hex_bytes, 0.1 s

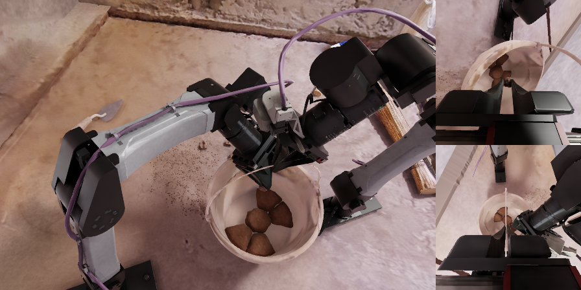R 103 450 283, -72 67 -18, -26 -2 96, 2. L 105 578 326, 64 74 -20, 48 -59 -65, 20. Camera 771, 0 81 59, 100 0 0

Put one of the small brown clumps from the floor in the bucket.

800800800800800800FFF7A88008617F47CF887FFF
